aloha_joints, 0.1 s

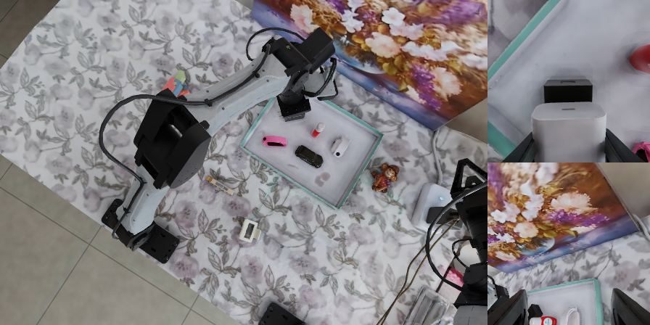R joints -20 88 66 -11 -39 24, 443 -278 249, 83 37 -42, 1 -76 -65, 58. L joints -17 131 111 -57 7 28, 470 68 71, 18 -17 -97, -72 -70 -1, 42. Camera 161 21 769, 16 11 -98, 53 -85 -1
[-0.290, 2.281, 1.937, -1.000, 0.115, 0.494, 0.43, -0.347, 1.530, 1.150, -0.185, -0.684, 0.416, 0.59]

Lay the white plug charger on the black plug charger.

[-0.286, 2.295, 1.914, -0.962, 0.129, 0.503, 0.00, -0.347, 1.530, 1.150, -0.185, -0.684, 0.416, 0.59]
